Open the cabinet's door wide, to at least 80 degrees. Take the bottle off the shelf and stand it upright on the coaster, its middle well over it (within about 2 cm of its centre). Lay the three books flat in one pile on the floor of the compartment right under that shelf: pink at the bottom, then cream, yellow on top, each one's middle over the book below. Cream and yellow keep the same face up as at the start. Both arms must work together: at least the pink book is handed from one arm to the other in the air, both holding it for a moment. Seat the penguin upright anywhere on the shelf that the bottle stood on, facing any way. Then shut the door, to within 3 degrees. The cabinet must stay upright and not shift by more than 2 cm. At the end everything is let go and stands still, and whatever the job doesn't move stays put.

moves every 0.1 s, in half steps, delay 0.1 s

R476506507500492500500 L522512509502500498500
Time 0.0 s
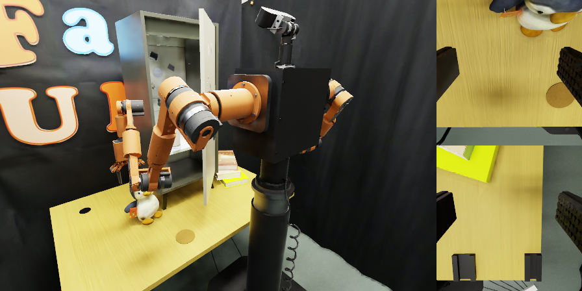C519 R568624570481597518578503563072e622607537 L402620459498600503578500563072e432595414

R451510519502484502500 L545522522504502496500
R418518530504474504500 L572536532506502492500
R394524538504468504500 L594548539509502490500
R388524538504468502500 L604552544509504488500
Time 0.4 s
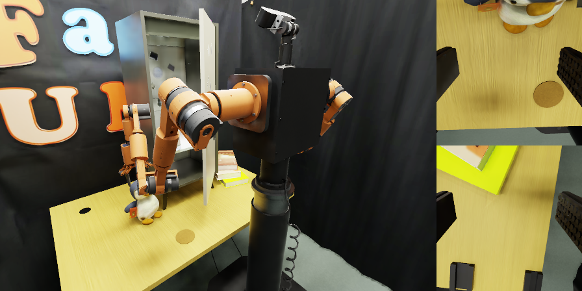C519 R555629574478596515567503574072e618607538 L412626463501600505578495562072e439599414

R388524538506466502500 L602548546511502489500
R388524536506466504500 L599544551513500489500
R388524536506468504500 L599542553513500487500
R388524536508470504500 L599536559517502487500
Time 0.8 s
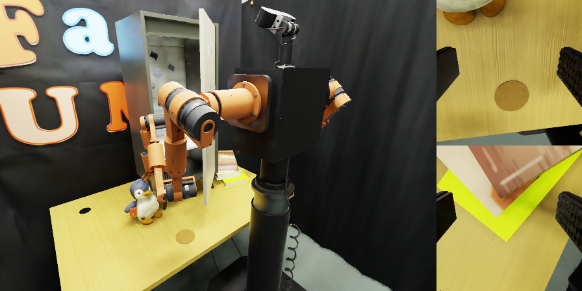C519 R531635581473596512545502589072e607603542 L433636473510599513578484561072e454606414

R386524536510470505500 L597532565519502487500
R386524536510468505500 L596528569521500487500e541520476
R386522536510468505500 L594522573525500487500e530520468
R386524532512470505500 L594516569529502486500
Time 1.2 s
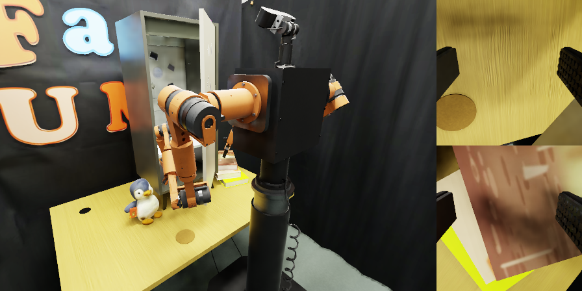C519 R507642587468594510521497598072e595597545 L454643488520594527575468557072e467611411

R384524528514472505500 L598510567531498484500
R409516519512480505500 L581504552527494485500e535520452
R433510514510488503500 L560498533521494487500e509518448
R465504510506494502500 L529498514512498495500
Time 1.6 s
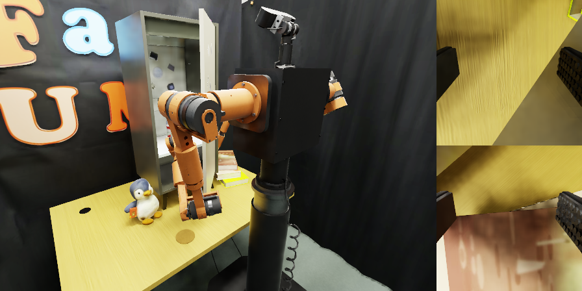C519 R486648591464593511503489599072e582591546 L472646500528584546570449551072e476615402

R490494507 L510496505
R498494508 L504494504
R500494508 L504494504
R498494508 L502496504
R498494508 L502498504
R500494508 L502496502
R500494508 L502496502
R498494508 L502498502
R498496508 L500496502
R498494508 L502496502
R498494508 L502496502
R500494508 L502498502
R500494508
R498494508 L500496504
R493508510 L512498501502498498500
R489522509 L524498499502498496500
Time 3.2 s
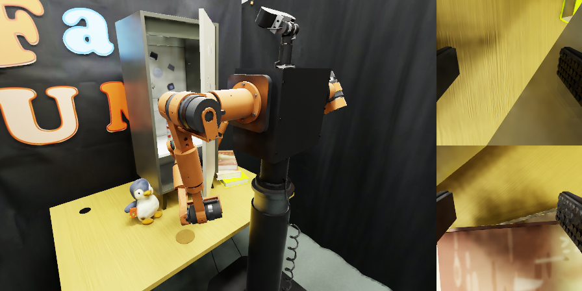C519 R483649591463592512501488599072e580590546 L474646501529582549569447550072e476616398

R490536507 L538500496504498494500e498508468
R490548507 L550500495508498492500e496510454
R502536508 L554504493508498492500
R516520507 L558504495508496492500
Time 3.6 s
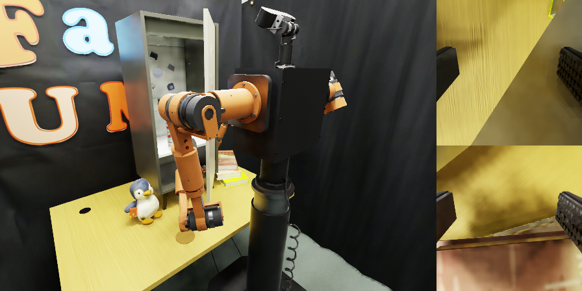C519 R481658592463592512501488599072e580590544 L482646500531579553565441549072e477618391

R530508498502490502500 L564504499509496490500e524508457
R541500486502478502500 L568504502509496488500e514506457
R549498485500474500500 L568502504509496488500
R551498485500474500500 L568502506509494488500
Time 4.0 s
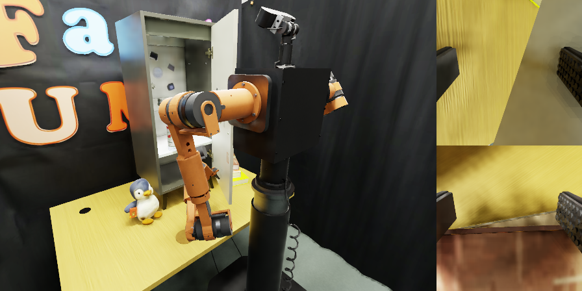C519 R487659588460592508489487599072e587595544 L496648500535573559559434547072e484619383

R549496487500472502500 L564504507509494488500e526502465
R553500489500472500500 L561502511509494488500e510502468
R550500495502474500500 L555500515509496490500
R544498496502476502500 L551500517507494490500
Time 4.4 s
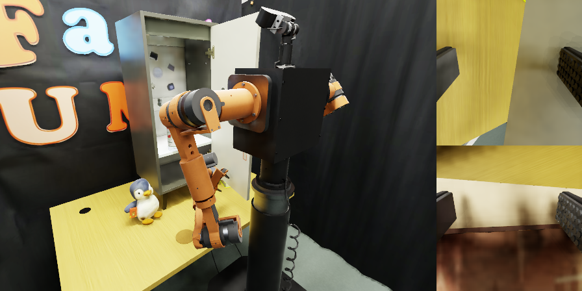C519 R498659584460591499468487594072e596598545 L510648502538566565551426545072e491619377

R536498502500482500500 L539498516504496492500
R524498505500488500500 L529496514504498494500e482502495
R504492502e500502498 L508496504e460506490
R488486499 L490496493
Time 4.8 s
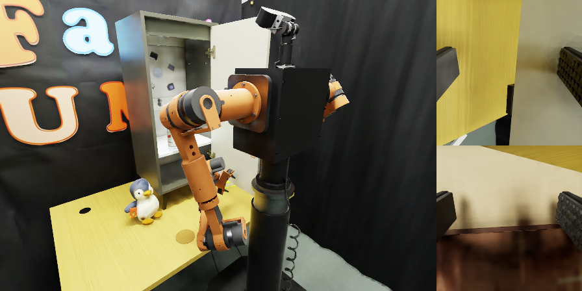C519 R504660582460592494457487589072e601598547 L518649504540562567545423544072e493619374

R496452506 L481494489
R505418512 L477494485
R530404530 L475494483e463502480
R556400539 L475494483e459500480
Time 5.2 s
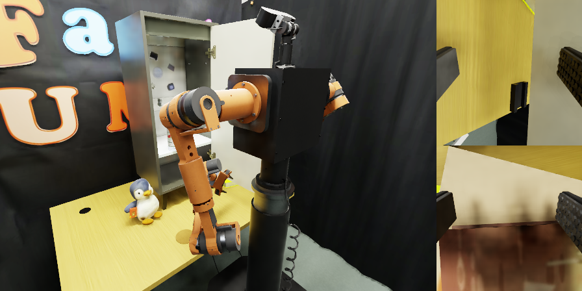C519 R507650582462592493456488589072e601597549 L513649501540562568545422544072e488620371

R552422539 L479496487
R538444532 L486496491
R519468519 L494496498
R503488510 L498496502
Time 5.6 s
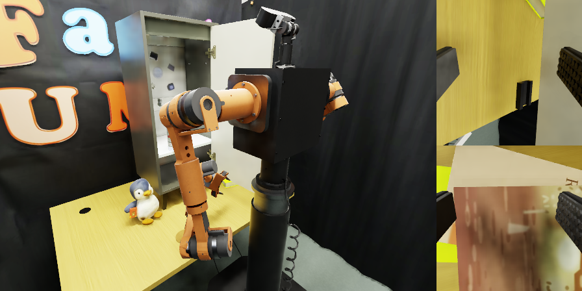C519 R516635588461592493456488589072e605593555 L510649498540562567546423544072e482620368

R500494506 L500496502
R500496506 L502496502
R498496508 L502494502
R498494508 L500494502
R498494506 L500496504
R498494506 L502496504
R500496506 L500494502
R500496506 L500496502
R498496504 L502496502
R498496504 L502496502
R500498504 L500496504
R500498504 L500494504
R498496504 L502494502
R498496506 L502496502
R500498504 L500496502
R500496504 L500496502
R498496504 L500496504
R498498504 L502496504
R510508499514502507500 L499512512496492506500
R520518493527504515500 L499530522489484513500
R539534480543506522500 L491534522497466518500
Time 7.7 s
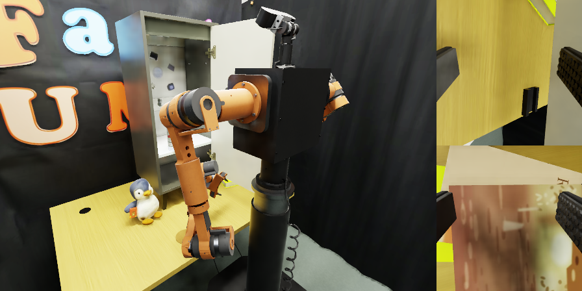C519 R517635588457590501458479588072e612597551 L508652500534566567547426548072e487619368

R552542473555506529500 L481536519507450518500
R564546469557504529500 L486530497519458513500e608466424
R568542472555506527500 L489520481532470510500e569464404
R563538481551506525500 L496516470538486504500
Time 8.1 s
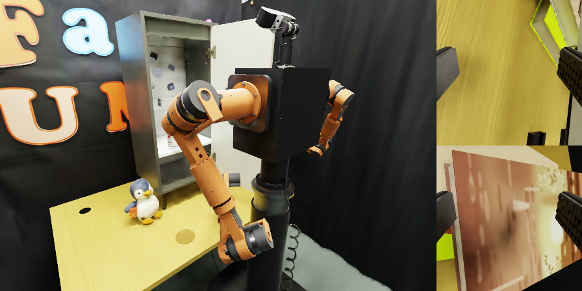C519 R528643583440571537471438573072e644609527 L505659502505560580539425554072e509615359

R558534493547504521500 L506510464542498496500
R552534501545500518500 L496500464545506488500
R548534507543498518500 L492492464547512481500
R544532506543496518500 L482488461544520472500
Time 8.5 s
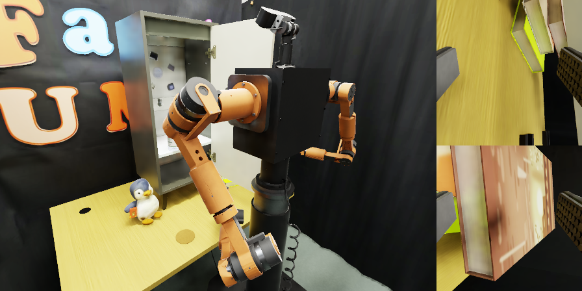C519 R539650583431542559485412545072e666609502 L505661494507531595532409527072e505611343

R542530506543492516500 L474486461538530466500
R544526508541490516500 L478500457524542467500
R546520510541490518500 L488512455512550467500
R536514506531492514500 L488512467503542478500
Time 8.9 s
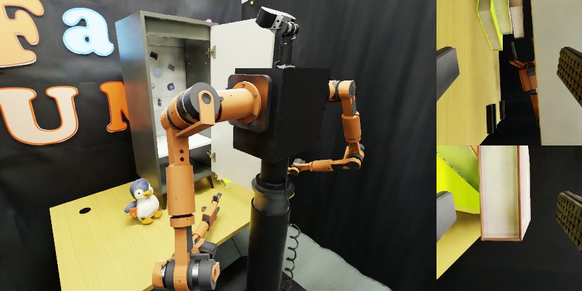C519 R550658584424513564495401514072e667608491 L501661484536504593509400501072e468613343

R526508505524494509500 L489510481499532488500
R514500505514496505500 L496502494500516494500
R502498504 L500496502
R500494504 L506496500
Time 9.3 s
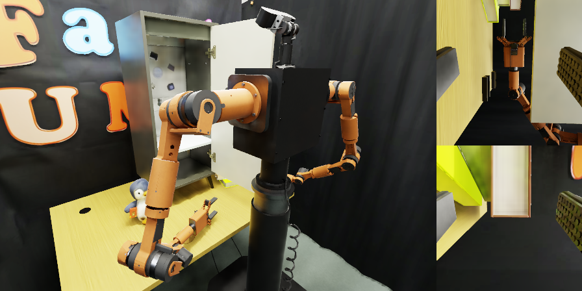C519 R554661584421501562500400501072e663610491 L498663481553501585500400501072e447611353

R500496504 L504496500
R500496502 L504496502
R500496502 L506494502
R500496504 L504494502
R500496502 L504496502
R500496502 L504496502
R500496504 L504496500
R500496504 L506496502
R500496502 L504496502
R500494502 L504494502
R491494510 L504496502
R481494517 L504496502
R471492524 L506494500
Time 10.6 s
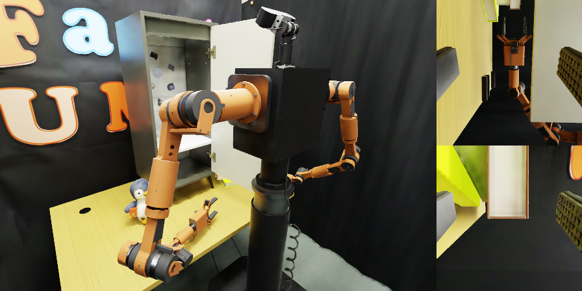C519 R553660586421500562500400500072e662611492 L498663481553500585500400500072e447611352

R464492528 L506494502
R464492530 L504496502
R466494528 L504496502e516504493
R468496528 L504496502e518506493
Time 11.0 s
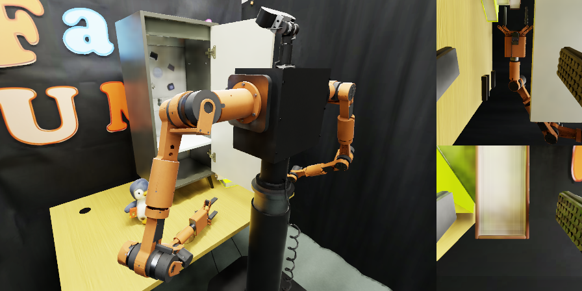C519 R546659591421500562500400500072e657613497 L498663480553501585500400500072e448611352

R468494528 L506496500
R468494528 L506496502
R469494526 L504496502
R475494521 L504494502
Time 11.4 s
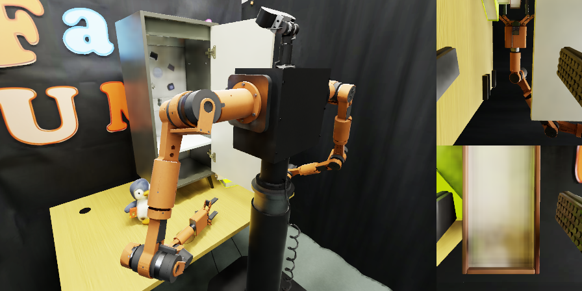C519 R539659596421500562500400500072e652614501 L499663480553501585501400500072e449612352

R481494517 L504496502
R489496511 L504496502
R498496506 L504494502
R500496502 L504496502
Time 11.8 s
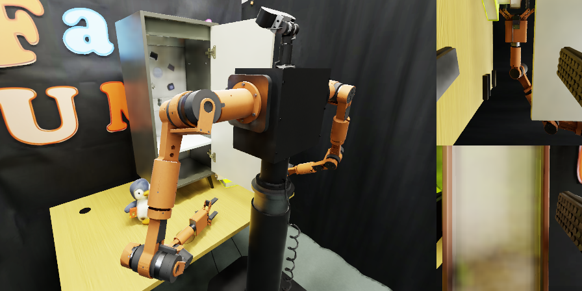C519 R536659599421500562500400500072e648615504 L499663480553501585501400500072e450612352

R500496502 L504496502
R500496504 L504494500
R500494504 L504494502
R500496502 L504496502
R502496502 L504496502
R500496502 L504496502
R500496502 L504496502
R500494504 L504496502
R500496504 L504496502
R502496504 L504498500
R500496504
R498496502
R500496502
R502496502500500500460
R502496504500500500460
R500494504500500500460
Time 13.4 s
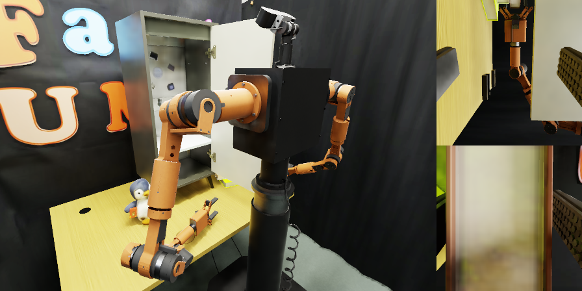C519 R536659599421500562500400500052e648615504 L499663480553500585501400500072e450612352

R500494502500500502460
R500496502502500502460
R500496502502500500460
R500496504500500500460
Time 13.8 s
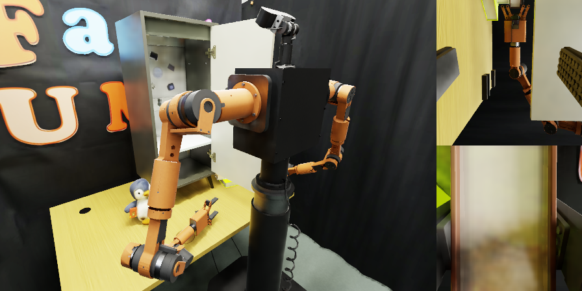C519 R536659599421500562500400501040e649615504 L499663480553500585501400500072e450612352

R502486502
R502474500
R525468479502496500490
R546458460502490500490
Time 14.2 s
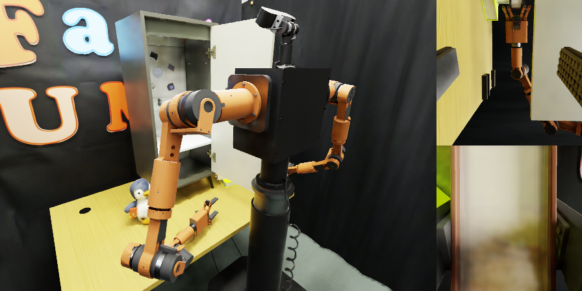C519 R537658597421502561499400502040e653614503 L499663480553500585501400500072e450612352

R572474436502484500490
R589484417502478502490
R595490411502476500490
R595488413502478500490
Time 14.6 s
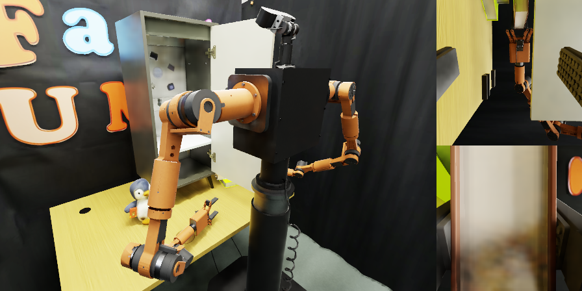C519 R554655581414503551497400502040e672605500 L499663480553500585501400500072e450612352

R593488413500478502490
R593488411502476502490
R595488411502474502490e558448493
R595492413500472502490e548452497
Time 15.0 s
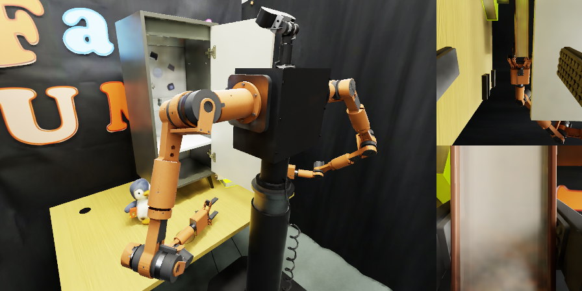C519 R574654562406503535497400501040e689593500 L499663480553500585501400500072e450612352

R580506422502458502490
R566516431502446502490
R521522439502444502490
R481524441502446502490
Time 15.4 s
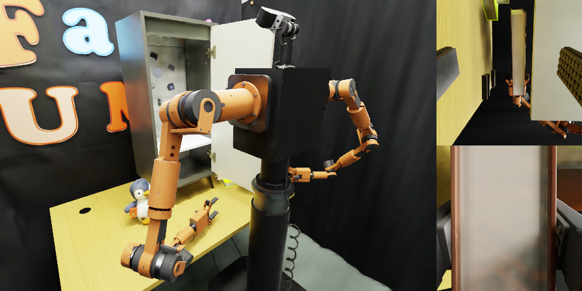C519 R590658544400503501497400501040e692589506 L499663480553500585501400500072e450612352

R435514438502470502490
R401502435502492504490
R396498432
R399496434
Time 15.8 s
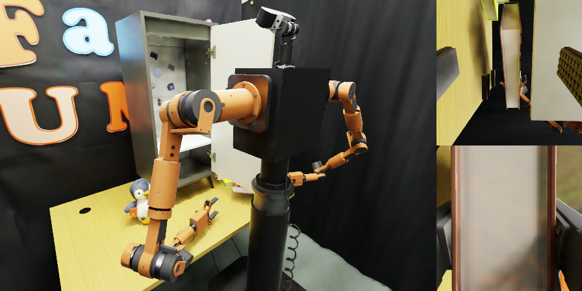C519 R575662530402503483497400500040e684596511 L499663480553500585501400500072e450612352

R401494441
R401492443
R409492449
R416492455
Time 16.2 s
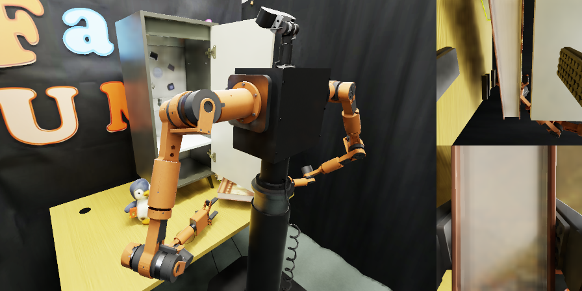C519 R554663517402503483497400500040e679601505 L499663480553500585501400500072e450612352

R432492464
R445490471
R465490482
R479490489
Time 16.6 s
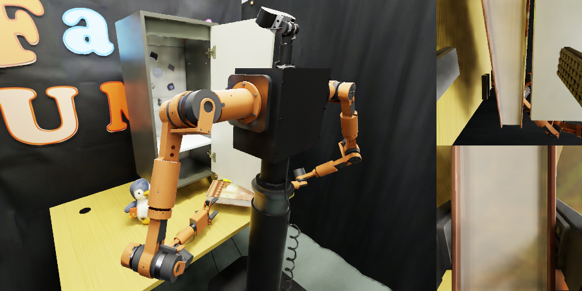C519 R541663509402503483497400500040e673605502 L499663480553500585501400500072e450612352

R490492495
R498492502
R498492502
R498492500
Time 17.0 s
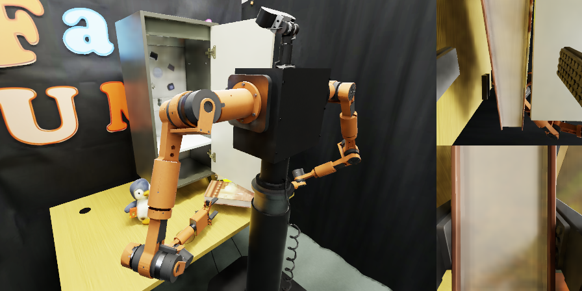C519 R539663508401503483497400500040e672606502 L499663480553500585501400500072e450612352

R500492502
R500492502e503496510
R500492500
R500492502
R498492502
R498492500
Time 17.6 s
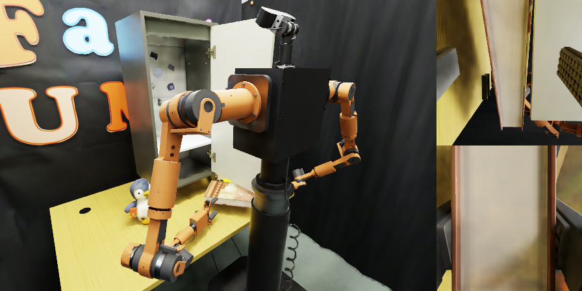C519 R539663508402502483498400500040e672606502 L499663480553500585501400500072e450612352

R500494502
R500494500
R500494500
R500494500
R500496502
R500496502
R500496500
R498494500
R498494502
R500494500 L508498508
R500496500 L515496517
R500496500 L524496529
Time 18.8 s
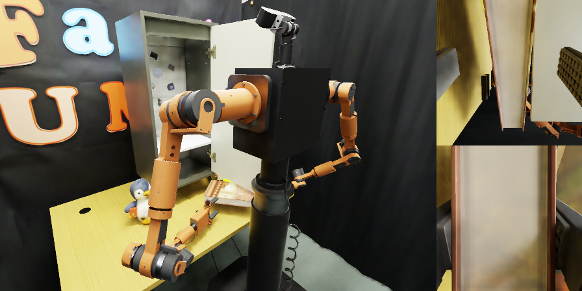C519 R539662508402502483498400500040e672606503 L500663481553500585500400500072e451612353

R500494502 L530496538
R498494502 L528496542
R498494500 L526498539e527512525
R500494500 L518498531e525510519
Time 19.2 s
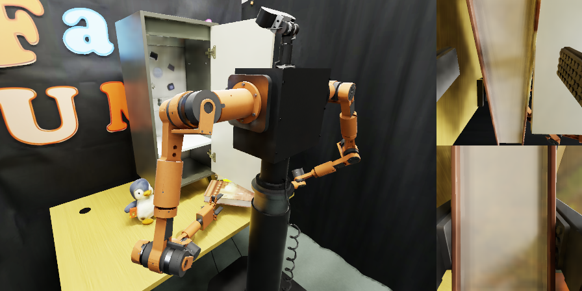C519 R539662508402502483498400500040e672606503 L506662489553500585500400500072e454614357

R500496500 L513500523
L507500512
R500494502 L502498504
R500494502
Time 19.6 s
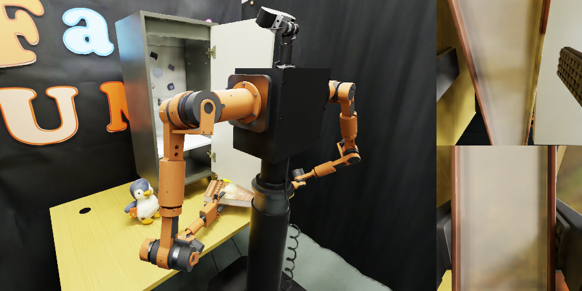C519 R539662508402502483498400500040e672606503 L509662493553500585500400500072e457616360

R500496500
R498494500
R498494500
R500494500
R500496502
R498496502
R500494500
R500494500
R500494500
R500496500
R498496502 L500502500498498500460
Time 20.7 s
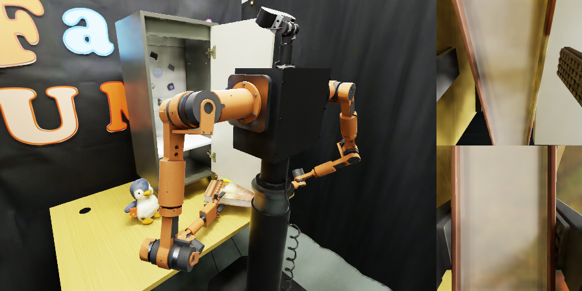C519 R539662508402502483498400500040e672606503 L509662493553500585500400500072e457616360

R500494502 L500500500498498500460
R500494500 L500498500500500500460
R498496500 L500500498500500500460
L500500500502500502460
